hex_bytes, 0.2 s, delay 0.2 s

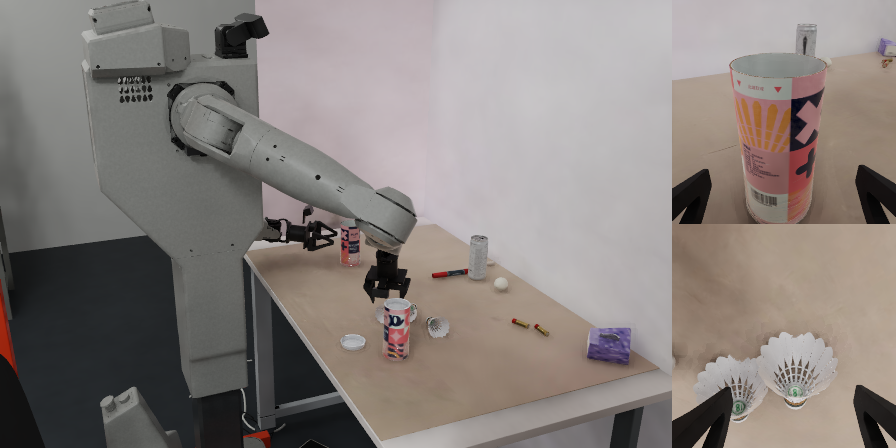R 144 867 1747, 4 99 16, -96 0 26, 75. L -12 850 2189, 99 7 -15, -14 -1 -99, 89. Camera 941, 0 34 94, 100 0 0

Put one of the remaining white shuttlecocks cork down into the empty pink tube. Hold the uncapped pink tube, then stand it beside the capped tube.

7EE80587F7FC7F87FF2748378048D07FB817808000
